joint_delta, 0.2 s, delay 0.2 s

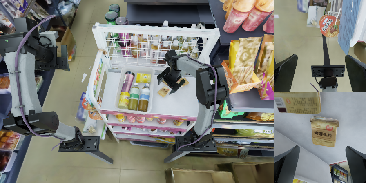R joints 16 111 76 -51 -2 62, 328 -174 55, 7 5 -100, -71 -70 -8, 86. L joints 11 85 110 -87 5 10, 274 352 331, 48 0 -88, -2 -100 -1, 87. Camera -158 -13 898, 48 1 -88, 0 -100 -2

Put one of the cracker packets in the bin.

R500507509493498490501
